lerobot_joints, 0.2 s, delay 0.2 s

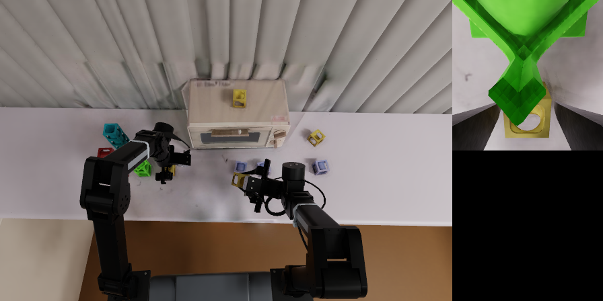R joints -1 90 32 9 -54 -67, 311 -108 141, 38 80 -47, -91 23 -34, 45. L joints -13 128 85 -44 -1 79, 401 172 28, 0 0 -100, 100 2 0, 63. Camera 56 -47 960, 41 -1 -91, -1 -100 0
{"right_j1.pos": -0.9, "right_j2.pos": 90.4, "right_j3.pos": 31.6, "right_j4.pos": 9.0, "right_j5.pos": -53.9, "right_j6.pos": -67.5, "right_grip.pos": 53, "left_j1.pos": -13.2, "left_j2.pos": 128.4, "left_j3.pos": 85.3, "left_j4.pos": -44.3, "left_j5.pos": -1.5, "left_j6.pos": 78.6, "left_grip.pos": 76}

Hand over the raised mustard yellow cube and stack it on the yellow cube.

{"right_j1.pos": -0.9, "right_j2.pos": 90.4, "right_j3.pos": 31.6, "right_j4.pos": 9.0, "right_j5.pos": -53.9, "right_j6.pos": -67.5, "right_grip.pos": 29, "left_j1.pos": -13.1, "left_j2.pos": 125.0, "left_j3.pos": 88.0, "left_j4.pos": -50.6, "left_j5.pos": -0.5, "left_j6.pos": 77.8, "left_grip.pos": 75}
